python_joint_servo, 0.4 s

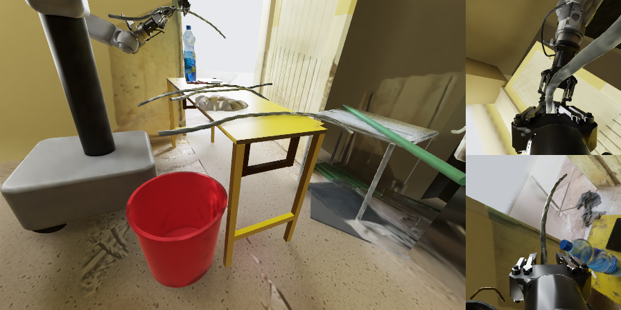R joints 7 69 -46 94 133 -24 23, 483 265 368, 17 89 -42, 40 -45 -80, 39. L joints 83 -56 -9 -106 39 -13 -57, 427 230 371, 81 -7 59, 40 -68 -62, 13. Camera 176 -1029 199, 42 78 -47, 90 -43 7
right.servo_j([0.117, 1.197, -0.802, 1.633, 2.317, -0.419, 0.396])
right.gripper.move(0.039)
left.servo_j([1.451, -0.984, -0.162, -1.854, 0.685, -0.225, -1.002])
left.gripper.move(0.013)

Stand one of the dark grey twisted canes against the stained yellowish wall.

right.servo_j([0.100, 1.070, -0.807, 1.770, 2.312, -0.347, 0.399])
right.gripper.move(0.030)
left.servo_j([1.517, -1.018, -0.176, -1.832, 0.577, -0.297, -1.085])
left.gripper.move(0.000)
